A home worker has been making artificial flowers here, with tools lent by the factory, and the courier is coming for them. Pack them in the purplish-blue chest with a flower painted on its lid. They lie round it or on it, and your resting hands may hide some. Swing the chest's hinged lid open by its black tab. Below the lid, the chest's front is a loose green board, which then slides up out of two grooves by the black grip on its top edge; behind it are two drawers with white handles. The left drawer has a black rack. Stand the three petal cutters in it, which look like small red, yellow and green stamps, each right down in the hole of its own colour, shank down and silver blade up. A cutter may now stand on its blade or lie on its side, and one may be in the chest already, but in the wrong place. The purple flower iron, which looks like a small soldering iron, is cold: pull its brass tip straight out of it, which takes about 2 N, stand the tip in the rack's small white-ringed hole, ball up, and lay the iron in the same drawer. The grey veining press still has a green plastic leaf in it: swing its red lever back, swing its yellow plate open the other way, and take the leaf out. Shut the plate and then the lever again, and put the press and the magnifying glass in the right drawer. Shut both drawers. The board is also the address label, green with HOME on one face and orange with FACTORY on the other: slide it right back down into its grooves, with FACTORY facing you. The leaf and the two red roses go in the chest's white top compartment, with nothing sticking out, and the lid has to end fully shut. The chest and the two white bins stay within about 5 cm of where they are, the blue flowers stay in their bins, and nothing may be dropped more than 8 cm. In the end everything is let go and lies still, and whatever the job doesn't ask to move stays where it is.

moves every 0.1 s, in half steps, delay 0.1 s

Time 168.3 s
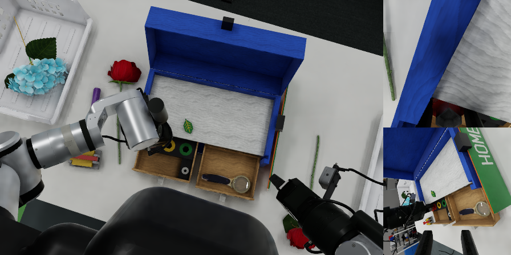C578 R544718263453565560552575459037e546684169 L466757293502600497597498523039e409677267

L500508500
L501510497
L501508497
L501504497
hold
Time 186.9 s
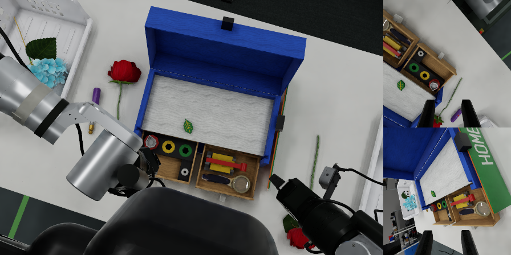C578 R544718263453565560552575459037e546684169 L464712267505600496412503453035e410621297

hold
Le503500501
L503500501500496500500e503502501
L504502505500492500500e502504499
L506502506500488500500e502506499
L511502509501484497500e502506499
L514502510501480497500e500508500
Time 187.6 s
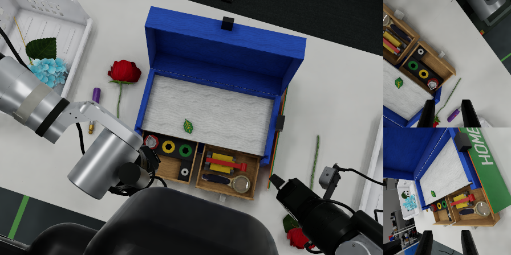C578 R544718263453565560552575459037e546684169 L464712268505600497416502446035e410622297

L514504512499478498500e500510500
L515504514499474498500e500510500
L517504515499470496500e500510500
L518504517501468496500e500510500
L519504521501464496500e500512500
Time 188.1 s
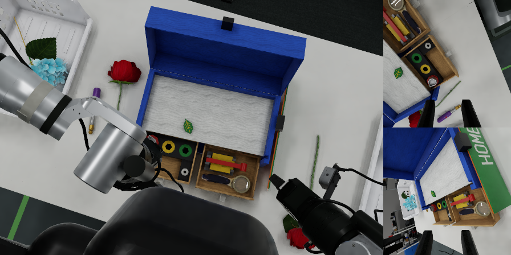C578 R544718263453565560552575459037e546684169 L467714271507600498433504426035e410624297

L519506521499462496500e499514498
L520506523499458496500e499516498
L520506525499456496500e499516498
L519508528497454497500e497516499
L519508528497450497500e497518499
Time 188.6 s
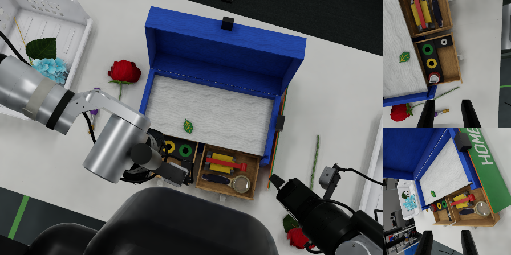C578 R544718263453565560552575459037e546684169 L471716277510600500466503406035e409627297

L519508528496448495500e497518497
L518508530496448495500e495518497
L517508533496444495500e497518497
L517510533496442495500e497520497
L515510535496440495500e496520495
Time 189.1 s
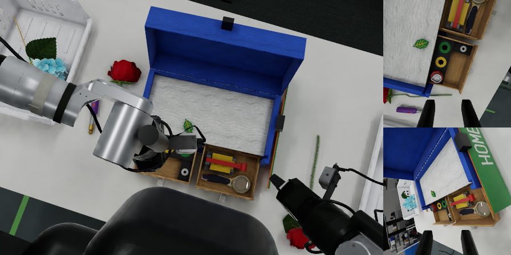C578 R544718263453565560552575459037e546684169 L474718285512599502517500401035e408631296

L513510536494438495500e496520495
L511510536494436494500e494520495
L509512535494436494500e494520494
L506514538494434494500e494522494
L504514539492434494500e496522493
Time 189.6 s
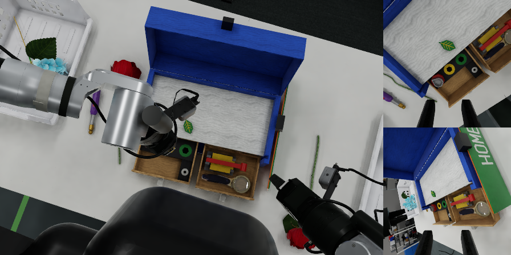C578 R544718263453565560552575459037e546684169 L476722294514599505569494428035e406636294

L502514539492432494500e496522493
L501514537492430494500e496522493
L497514537492430494500e495522491
L493516538492430494500e493522492
L491516538490430495500e493522490
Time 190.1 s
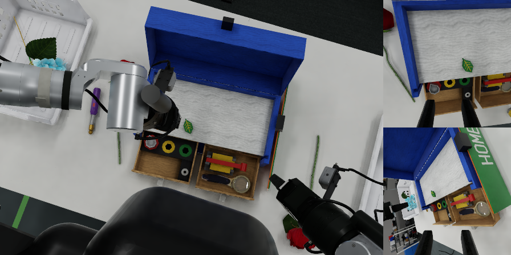C578 R544718263453565560552575459037e546684169 L474726304514599507598487486035e405642292

L489518537490428495500e494522489
L484518536491428497500e493522490
L480520536491428497500e493522490
L479520534492428494500e492520488
L475522533492428494500e490520488
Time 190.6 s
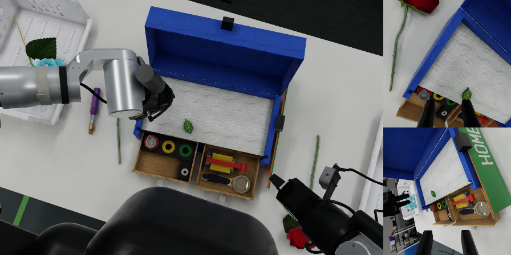C578 R544718263453565560552575459037e546684169 L470731313513599508585485551035e403647290

L472522532491428497500e492520488
L470522531491430497500e492520488
L469522527491430497500e492518488
L466522525492430496500e491518486
L464522524492432496500e491518486
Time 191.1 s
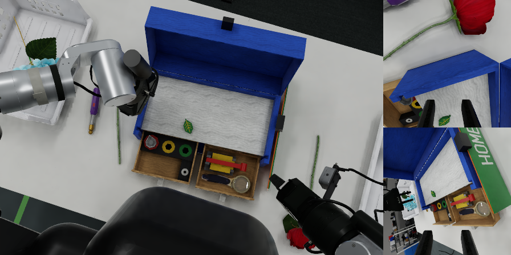C578 R544718263453565560552575459037e546684169 L461737320511599508535489593035e401651287

L460524521491432499500e491516486
L460524519491434499500e492516488
L461524515493436498500e491516486
L458524513493436498500e491516486
L458524513493438498500e491514486
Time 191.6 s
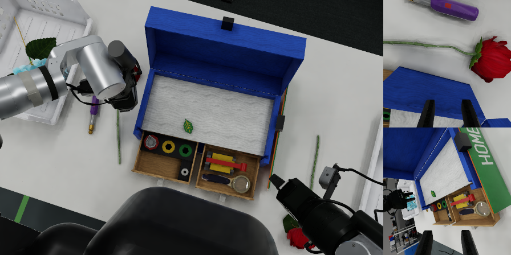C578 R544718263453565560552575459037e546684169 L450744324507600506475496597035e398655283

L457522511494440500500e492514488
L458520507494442500500e491512486
L459520504496446499500e491512486
L458520505496448499500e491512486
L459520502496448499500e494510487
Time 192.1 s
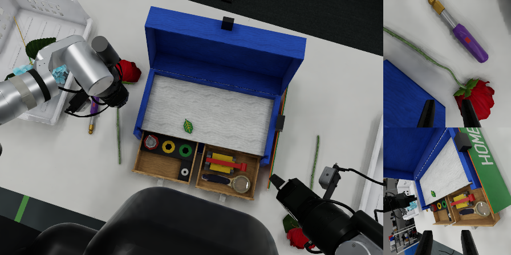C578 R544718263453565560552575459037e546684169 L439749326505600504431500572035e396658280

L463518501496450501500e494510489
L464518499496456501500e495510491
L464516499496458501500e495508491
L466514498496462501500e495508491
L472512498498466501500e497508490
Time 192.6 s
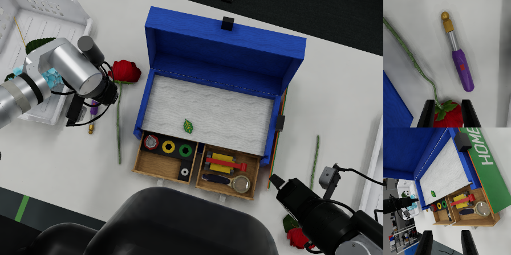C578 R544718263453565560552575459037e546684169 L429754326502600502408501539035e395660278

L474512498498468501500e495508491
L476512497498472501500e498506492
L479508498498474501500e498504494
L483506499498478501500e498504494
L487506498498484501500e499504496
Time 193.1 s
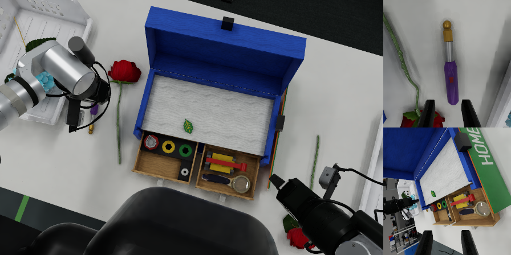C578 R544718263453565560552575459037e546684169 L423756325500600500401500516035e394661276

L491504499500488500500e499502496
L496502499500492500500e497502497
Le499500498
hold
hold
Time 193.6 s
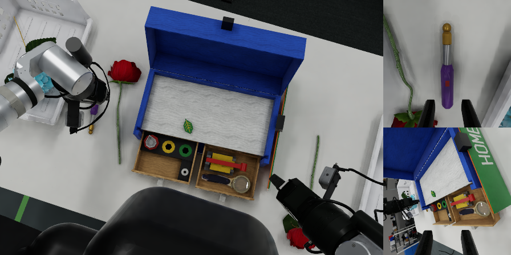C578 R544718263453565560552575459037e546684169 L422757325499600500401499511035e394662275

hold
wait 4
L500512500
L500524500
L503518501
L503518501
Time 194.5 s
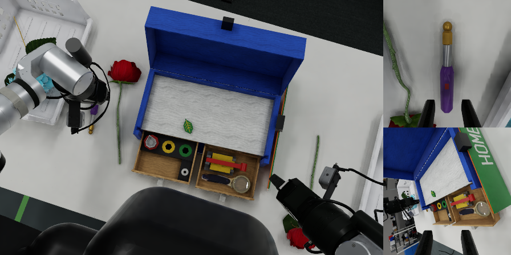C578 R544718263453565560552575459037e546684169 L422760325500600500400500510035e396663275

L503526501
L501528497
L501528497
L500528500
L501526497
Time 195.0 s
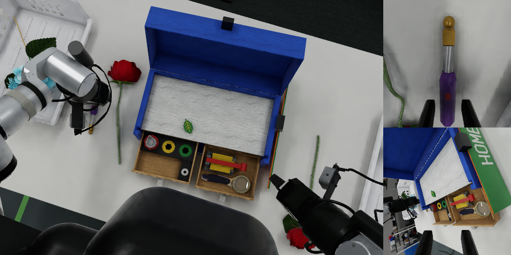C578 R544718263453565560552575459037e546684169 L422766325500600500400500510035e400666275

L501514497500504500465
L499506498500504500465
L500502500500502500480
L500502500500502500480
L500502500500502500480
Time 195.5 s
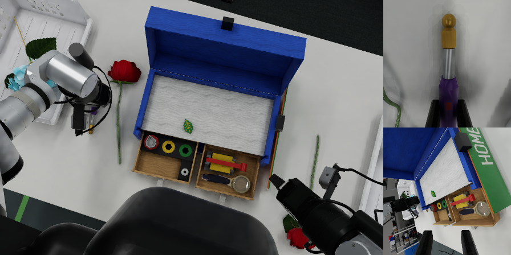C578 R544718263453565560552575459037e546684169 L422768325500600500401500511020e401666276

L500476500
L500452500
L496446499
L498450501501498497490
L508454498502496493490
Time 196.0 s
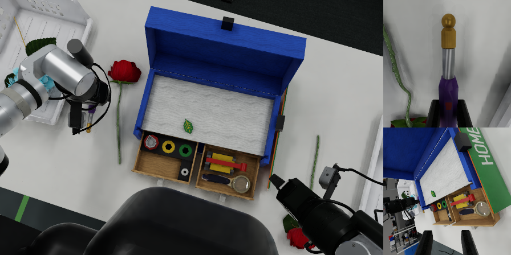C578 R544718263453565560552575459037e546684169 L423758324501600500401501511020e394662275

L511456494501494491490
L523444486501490483490
L532428482502486474490
L536422480504484472490
L533422479504484472490
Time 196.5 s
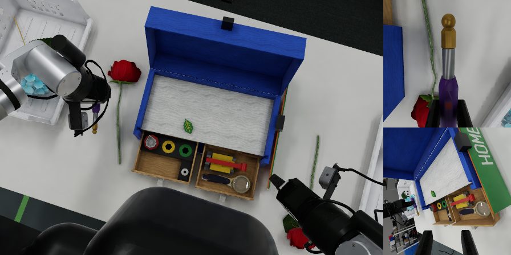C578 R544718263453565560552575459037e546684169 L431743320519598502402519499021e384656271

L535422478504484472490
L535422478502484472490
L519454488501492483490
L501486497
hold
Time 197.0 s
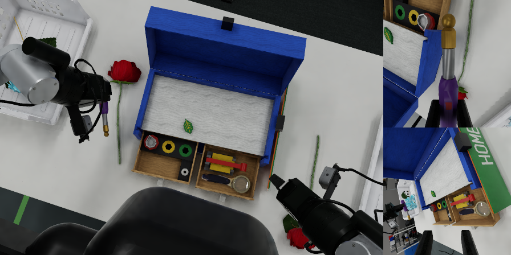C578 R544718263453565560552575459037e546684169 L437729316536593506407537490021e375649266

hold
hold
hold
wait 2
L513504489499500496490e501508496
L551516463496502480490e502528480
